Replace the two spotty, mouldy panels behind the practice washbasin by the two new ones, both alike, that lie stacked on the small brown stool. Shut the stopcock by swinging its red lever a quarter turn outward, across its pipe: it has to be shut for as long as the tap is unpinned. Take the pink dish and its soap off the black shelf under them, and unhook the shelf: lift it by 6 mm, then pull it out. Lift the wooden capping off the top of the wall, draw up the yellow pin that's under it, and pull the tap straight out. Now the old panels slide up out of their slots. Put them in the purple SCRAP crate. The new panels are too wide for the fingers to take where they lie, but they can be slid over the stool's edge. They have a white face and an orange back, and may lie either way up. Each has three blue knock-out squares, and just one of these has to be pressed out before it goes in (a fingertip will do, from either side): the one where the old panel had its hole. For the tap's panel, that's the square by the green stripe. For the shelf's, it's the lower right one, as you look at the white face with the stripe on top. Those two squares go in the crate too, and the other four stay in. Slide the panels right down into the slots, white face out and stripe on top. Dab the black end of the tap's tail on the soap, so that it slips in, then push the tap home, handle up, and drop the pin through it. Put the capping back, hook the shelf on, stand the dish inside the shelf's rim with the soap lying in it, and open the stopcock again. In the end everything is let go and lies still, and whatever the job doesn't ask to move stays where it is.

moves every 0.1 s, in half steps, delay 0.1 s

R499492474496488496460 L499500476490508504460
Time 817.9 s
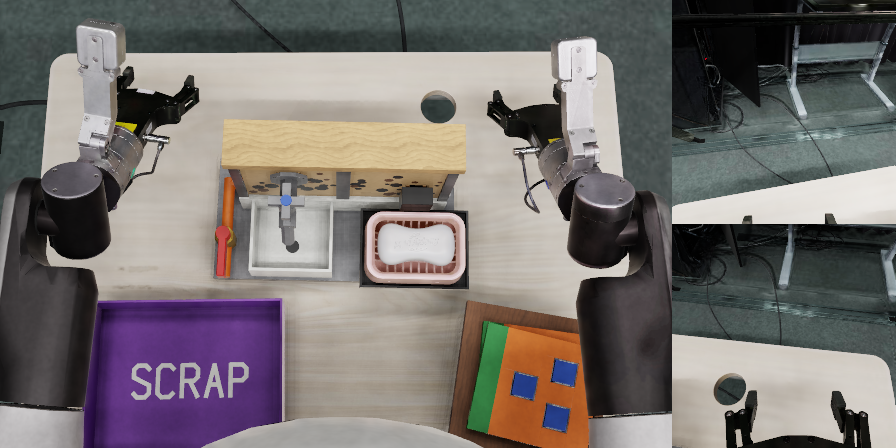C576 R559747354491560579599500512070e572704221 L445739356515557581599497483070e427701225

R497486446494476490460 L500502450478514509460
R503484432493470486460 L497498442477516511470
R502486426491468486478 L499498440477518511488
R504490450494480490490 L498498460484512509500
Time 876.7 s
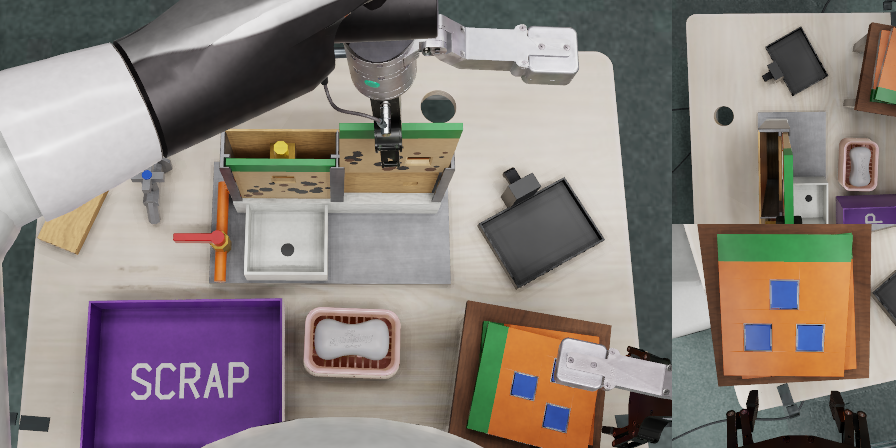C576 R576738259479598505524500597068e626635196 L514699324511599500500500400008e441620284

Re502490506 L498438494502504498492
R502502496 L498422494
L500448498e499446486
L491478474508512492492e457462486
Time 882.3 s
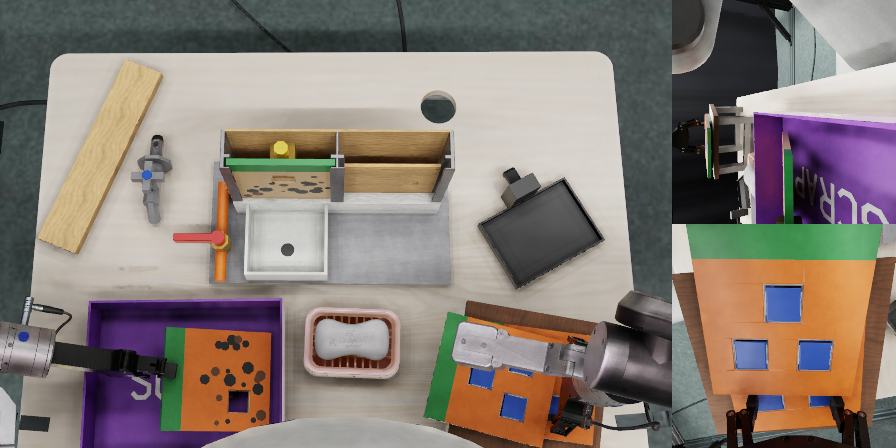C576 R563745262500600501525499597068e625639234 L450759268591539489460592499008e385660247

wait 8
L502500502500500498522
L502500502500500498522
L500502500500500500519
L500500500500500500505
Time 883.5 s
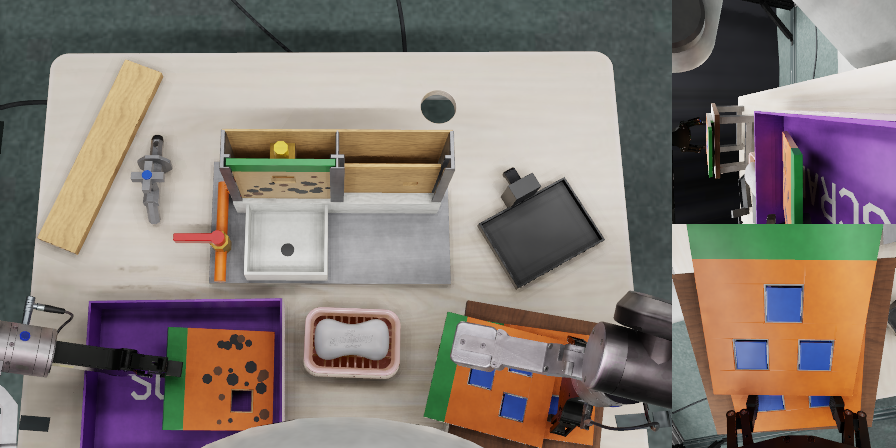C576 R563745262501600501525499597068e625639234 L451759269592539489461592499029e385660247

L498510500501498516500
L498518500500498534500
L490504502500498534500
L482492505501500530500
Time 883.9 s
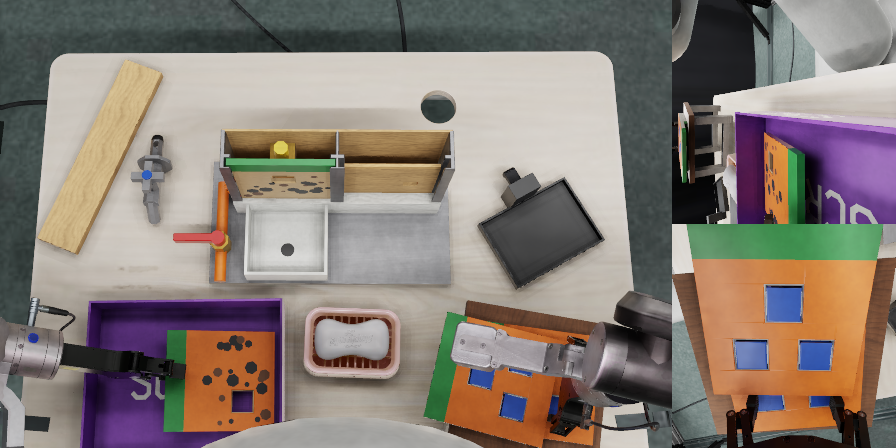C576 R563745262501600501525499597068e625639234 L450763268584553490447585499029e383656245

L482456505500502510500
L490418504500504490500
L510404504499508482500
L534398502499510476500
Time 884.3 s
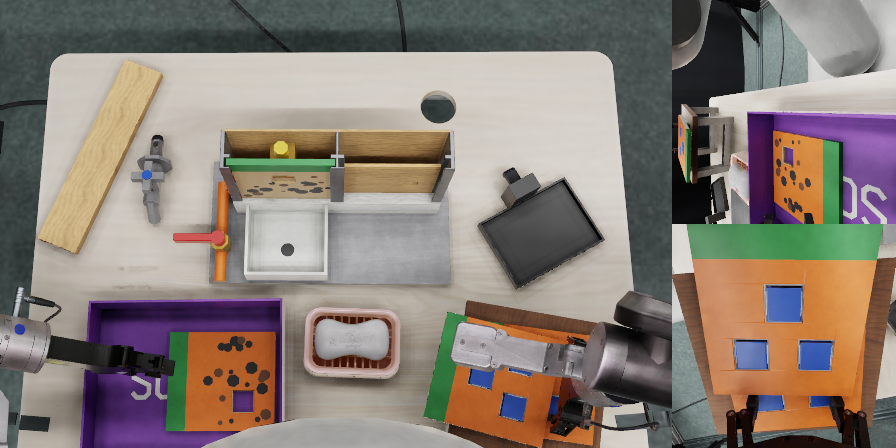C576 R563745262501600501525499597068e625639234 L449749268583554487446584500029e378647242

L556432507499510478500
L565470511499508482500
L572484508499510482500
L546494504500506490500
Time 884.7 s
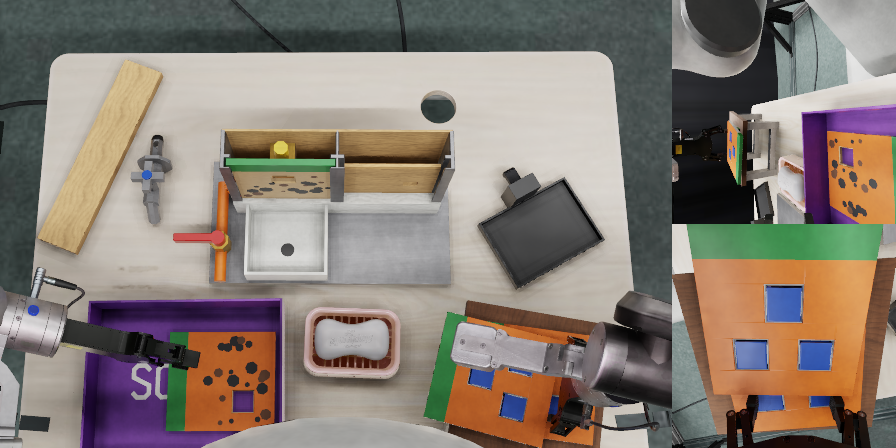C576 R563745262501600501525499597068e625639234 L460739270589542482458591502029e379647244

L546502504498506490500e519530519
L558508507497506488500e529540527
L572508506499506486500
L550506504500504490500
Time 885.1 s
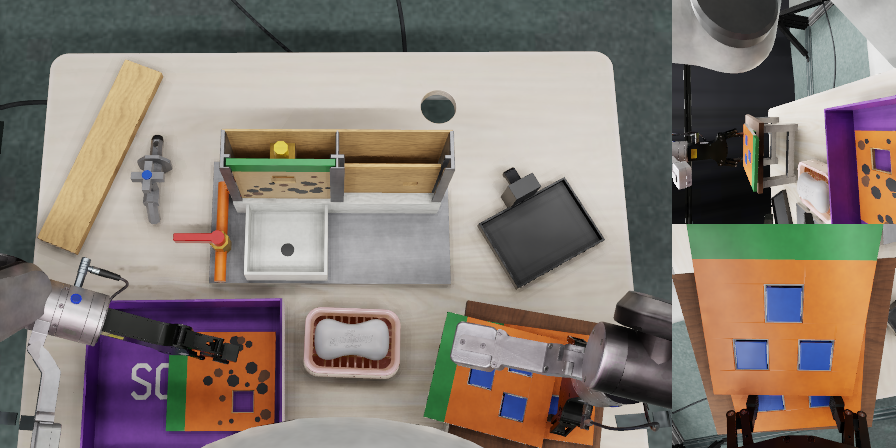C576 R563745262501600501525499597068e625639234 L474739272592533478467594503029e385654250

L550506504498506490500
L560510507497506488500
L574508506499508486500
L550508504500506490500
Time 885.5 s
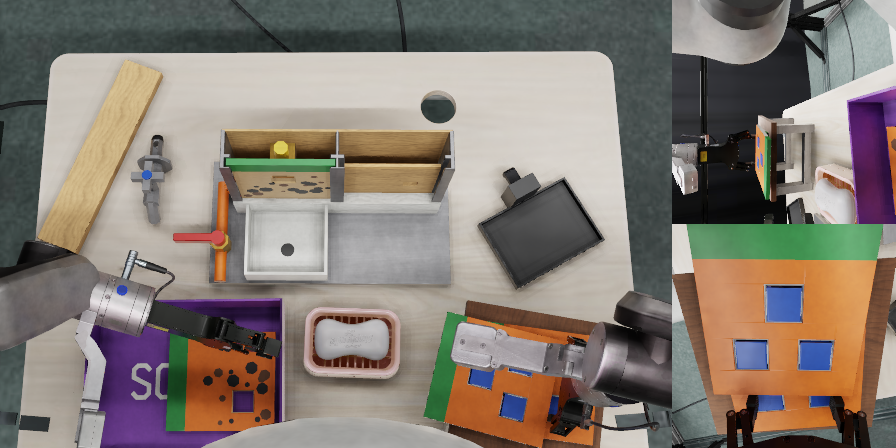C576 R563745262501600501525499597068e625639234 L486741273593525474475597503029e393660256

L550506506498504490500
L560510507497506488500
L574508506499508486500
L550508504500506492500
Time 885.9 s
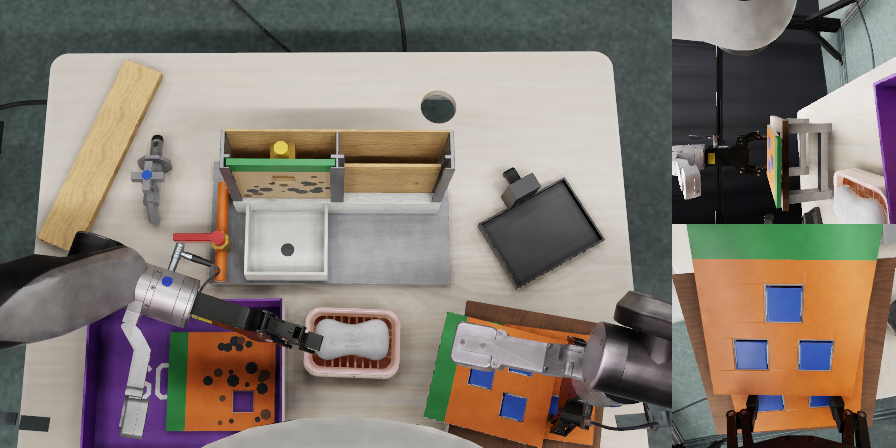C576 R563745262501600501525499597068e625639234 L498741275594516470484599502029e403667261

L550508502500504492500
L560510503499506488500
L574508502497508486500
L552508501500504492500
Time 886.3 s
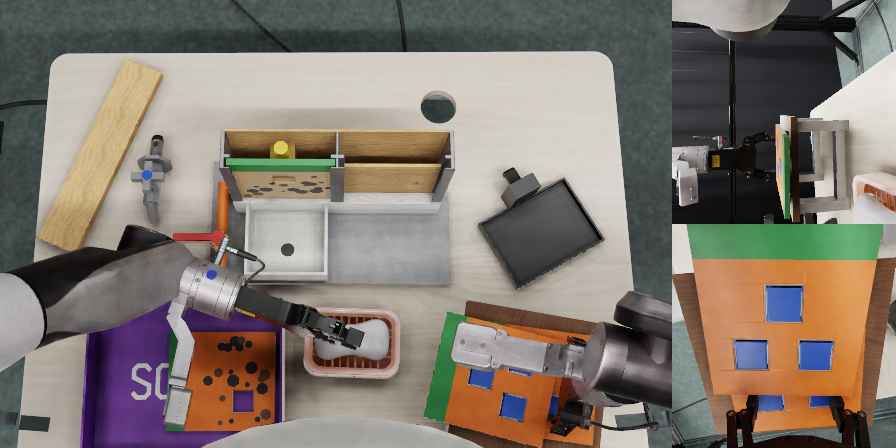C576 R563745262501600501525499597068e625639234 L509742276594508467492600502029e414674263

L550508492500504496500e538526494
L557508487500504496500
L565506487
L549506488500502498500
